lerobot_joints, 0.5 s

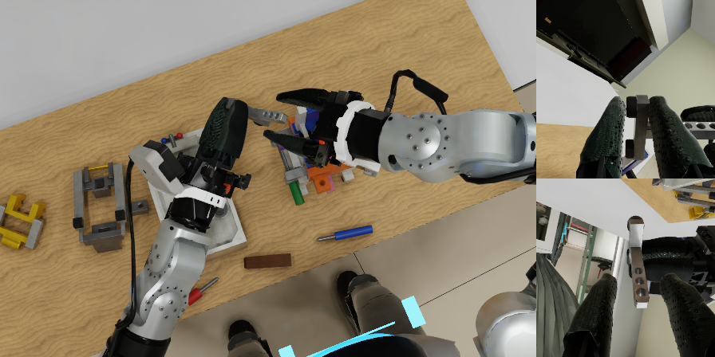R joints -107 -78 79 -27 -63 -34 18, 309 -30 279, 63 56 -54, -73 66 -17, 33. L joints -31 44 -28 -22 -97 6 11, 347 12 252, 72 -67 19, -57 -40 71, 16. Camera 85 78 951, 24 -10 -97, -38 -92 0
{"right_j1.pos": -106.7, "right_j2.pos": -78.2, "right_j3.pos": 78.9, "right_j4.pos": -26.8, "right_j5.pos": -63.0, "right_j6.pos": -34.5, "right_j7.pos": 17.9, "right_grip.pos": 44, "left_j1.pos": -31.4, "left_j2.pos": 44.1, "left_j3.pos": -28.2, "left_j4.pos": -22.4, "left_j5.pos": -96.6, "left_j6.pos": 5.5, "left_j7.pos": 10.7, "left_grip.pos": 21}

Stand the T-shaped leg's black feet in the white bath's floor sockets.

{"right_j1.pos": -105.7, "right_j2.pos": -75.2, "right_j3.pos": 79.7, "right_j4.pos": -25.1, "right_j5.pos": -64.3, "right_j6.pos": -33.0, "right_j7.pos": 18.9, "right_grip.pos": 43, "left_j1.pos": -31.5, "left_j2.pos": 43.9, "left_j3.pos": -28.2, "left_j4.pos": -22.8, "left_j5.pos": -96.3, "left_j6.pos": 5.4, "left_j7.pos": 10.8, "left_grip.pos": 0}
